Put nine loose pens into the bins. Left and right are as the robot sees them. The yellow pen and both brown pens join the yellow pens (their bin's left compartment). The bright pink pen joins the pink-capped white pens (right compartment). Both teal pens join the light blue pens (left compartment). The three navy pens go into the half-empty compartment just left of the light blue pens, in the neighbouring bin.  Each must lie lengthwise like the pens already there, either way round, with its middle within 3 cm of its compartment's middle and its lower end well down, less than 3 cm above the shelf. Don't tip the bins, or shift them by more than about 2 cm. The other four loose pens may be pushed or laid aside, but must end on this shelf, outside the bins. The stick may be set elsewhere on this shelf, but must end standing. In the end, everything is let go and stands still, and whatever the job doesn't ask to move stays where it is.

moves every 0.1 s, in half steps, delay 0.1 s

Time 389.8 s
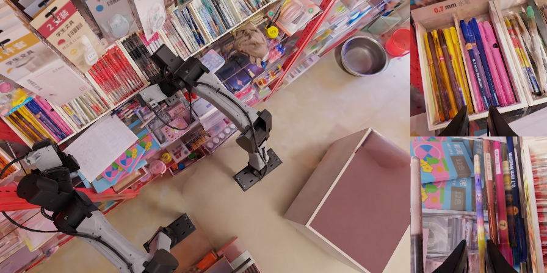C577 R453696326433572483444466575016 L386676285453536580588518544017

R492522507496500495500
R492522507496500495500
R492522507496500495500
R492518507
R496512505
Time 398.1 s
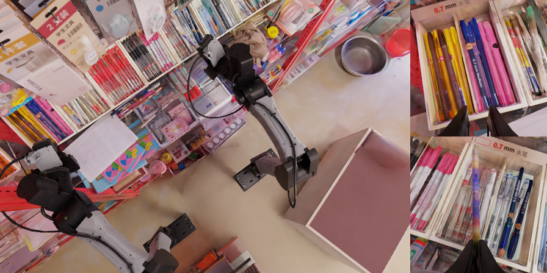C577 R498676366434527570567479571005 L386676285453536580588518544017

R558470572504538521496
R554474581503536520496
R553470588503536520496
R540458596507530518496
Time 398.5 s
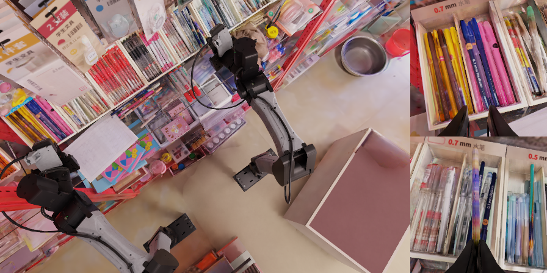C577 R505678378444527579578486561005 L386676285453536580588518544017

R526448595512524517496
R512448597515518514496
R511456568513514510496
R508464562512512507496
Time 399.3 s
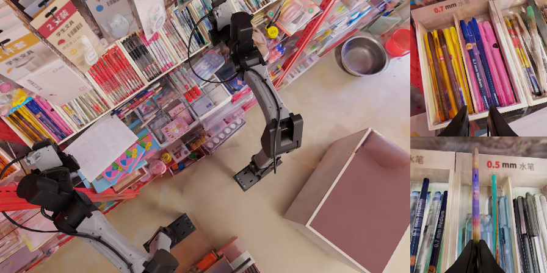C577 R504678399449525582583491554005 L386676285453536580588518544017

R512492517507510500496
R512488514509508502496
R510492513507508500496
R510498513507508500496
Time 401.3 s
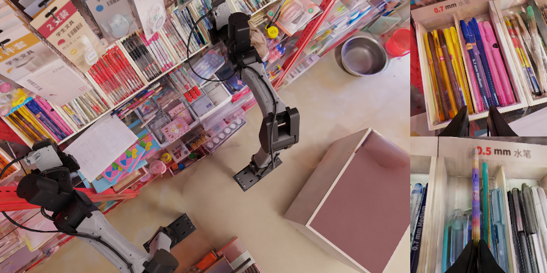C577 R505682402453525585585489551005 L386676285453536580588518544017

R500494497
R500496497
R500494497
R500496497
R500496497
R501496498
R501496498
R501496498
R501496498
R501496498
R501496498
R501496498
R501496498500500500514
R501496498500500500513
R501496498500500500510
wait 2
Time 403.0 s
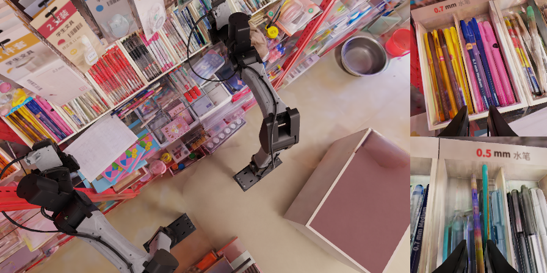C577 R505681402453524585585489551016 L386676285453536580588518544017

hold
R504478491
R510456480
R514454452500492497500
R514458428502486494500
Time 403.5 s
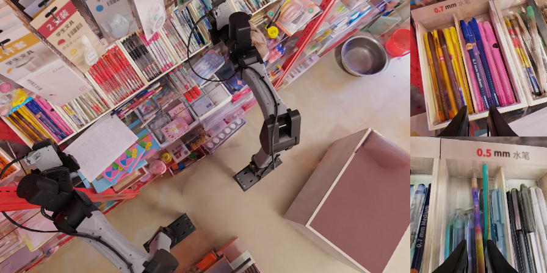C577 R506678399453525585585489551016 L386676285453536580588518544017

R513480414503480490500
R500512407498476486500
R489534412493472482500
R484542412492470481500
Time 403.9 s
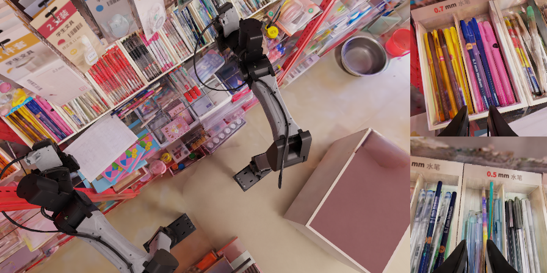C577 R509671385447523581580482557016 L386676285453536580588518544017

R468540413495468481500
R454536412496464479500
R447534422496466479500
R432536424496462479500
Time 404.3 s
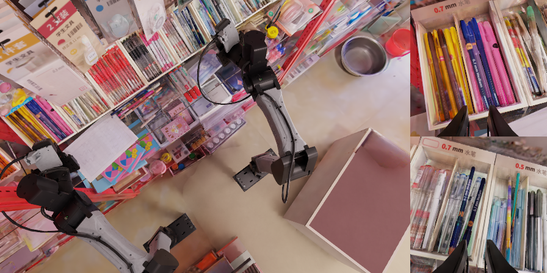C577 R506672372438527574570475567016 L386676285453536580588518544017

R429540428494464478500
R431542435494466478500
R430540434494466478500
R431532432497466478500
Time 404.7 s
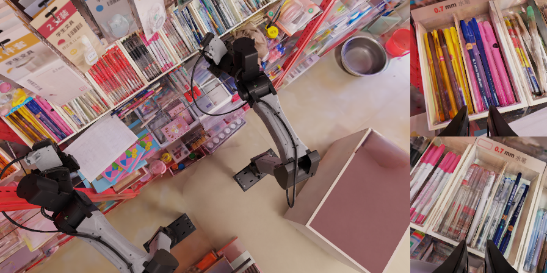C577 R495676362430534563554469578016 L386676285453536580588518544017

R434522435499468479500
R434512435500466480500
R434512438500468480500
R436518442499470479500
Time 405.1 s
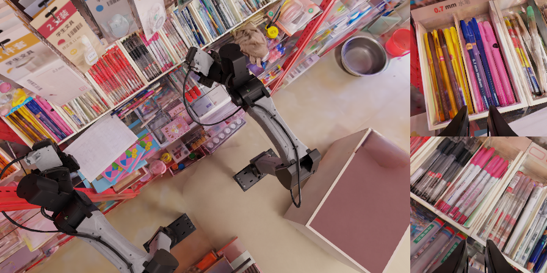C577 R485676351423539551537463585016 L386676285453536580588518544017

R432530444498468476483
R429540448497468475483
R435542456497472475495
R430542460499470474500
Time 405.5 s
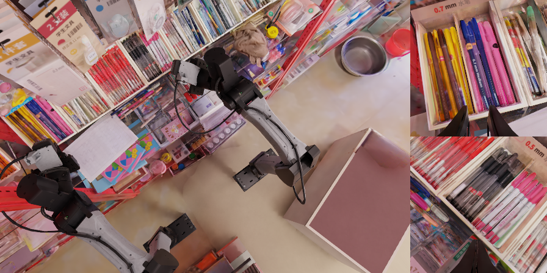C577 R475676341419545538519459589000 L386676285453536580588518544017

R426542462499468474500
R437538470500472477500
R433544472499468474500
R429548471501466473500
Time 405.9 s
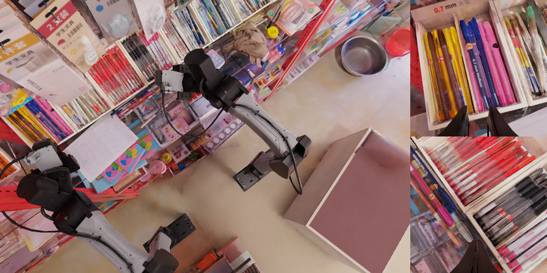C577 R465679336419552528502455589000 L386676285453536580588518544017

R435542473500470477500
R433550469498466476500
R439550468498466476500
R437544470499466479500
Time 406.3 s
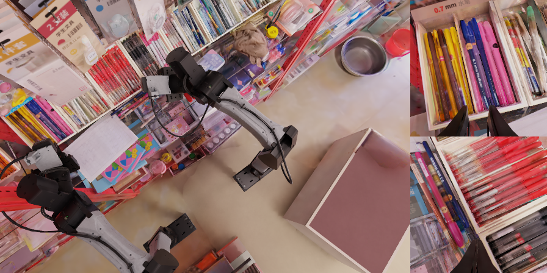C577 R455681334421558518485452587000 L386676285453536580588518544017

R445552470496470479500
R455554473493474480500
R463554477492478481500
R469552479492482484500
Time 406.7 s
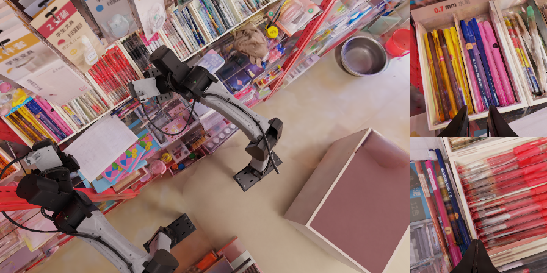C577 R448684332423563511472452583000 L386676285453536580588518544017

R477546480491486486500
R481544483488488489500
R482544487488492489500
R483548489487492490500
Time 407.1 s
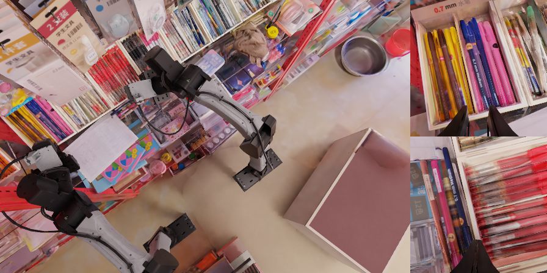C577 R446686331425566508468453582000 L386676285453536580588518544017

R482550491487494490500
R482550491487494490500
R483544489489494492500
R486540489490494493500
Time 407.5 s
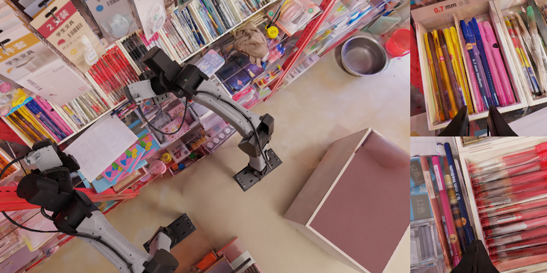C577 R445688332426567507466455583000 L386676285453536580588518544017

R487536488490494493500
R487534488490494493500
R487534488490494493500
R487534488490494493500
R488530489492494494500
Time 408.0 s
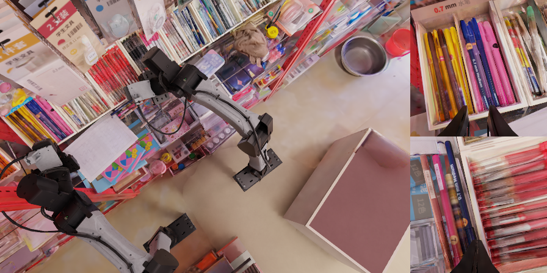C577 R445691331427568505465457583000 L386676285453536580588518544017

R493518492494496495500
R498504496
R500496497
hold
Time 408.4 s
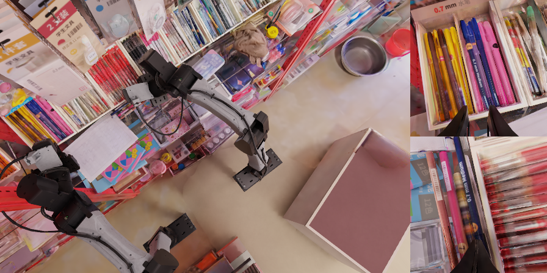C577 R444693330429570502463460584000 L386676285453536580588518544017

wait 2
R500500500
R500502500
R499508502
R496514502
R496514502
R496516502498500499500
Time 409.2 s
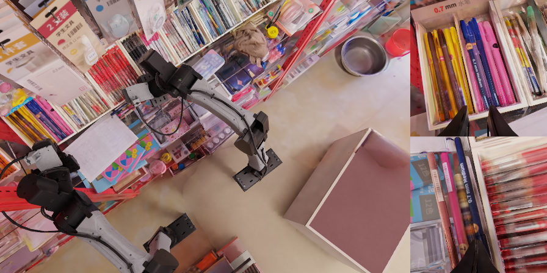C577 R444694330429570501462460584000 L386676285453536580588518544017

R496516505
R496518505
R496520505500502497500
R496522505
R495522506498502496500
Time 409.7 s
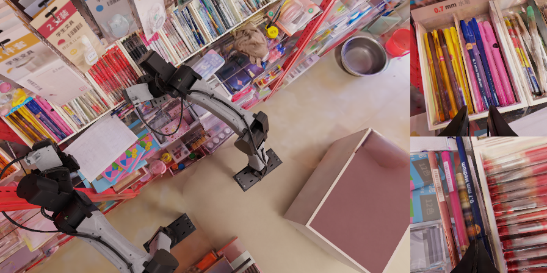C577 R443694330429570501462460584000 L386676285453536580588518544017

R495522506
R495524506
R498518506
R498512506
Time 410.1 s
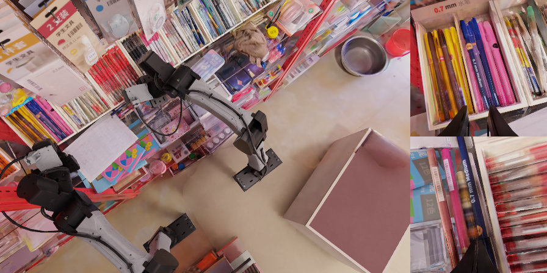C577 R443696330430571501462461584000 L386676285453536580588518544017

R498512506
R498512506
R498512506
R499512504
R499510504
R500506503
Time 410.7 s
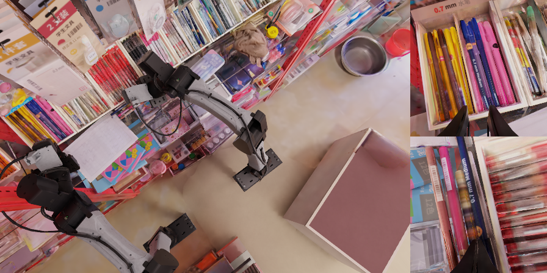C577 R442696330429571501462461584000 L386676285453536580588518544017

R502506501
R503506502
R503506502
R503506502
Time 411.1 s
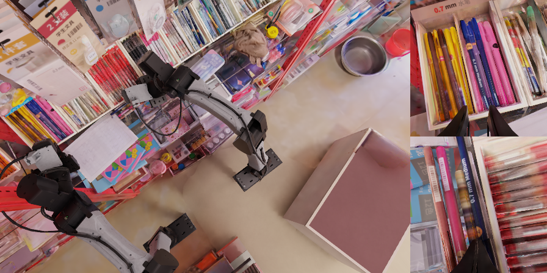C577 R442696330429571501462461584000 L386676285453536580588518544017

R504506501
R504506501
R504506501
R504504501
R504506501
R503504500
R503504500
R500500500500500500500
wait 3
R500500500500500500517
R500500500500500500517
R501500498500500500513
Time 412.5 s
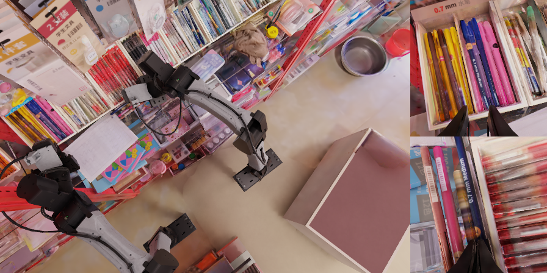C577 R442697331429571502463460584015 L386676285453536580588518544017

hold
R497494498
R497494498
R501480496501498506500
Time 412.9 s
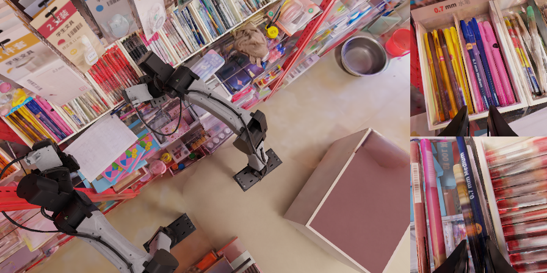C577 R443697331430572502462461584016 L386676285453536580588518544017

R503468492502498507500
R507454490504498511500
R511442488506498512500
R514430485509498514500
R518418483509498517500
R525424471502494514500
R529436462494492508500
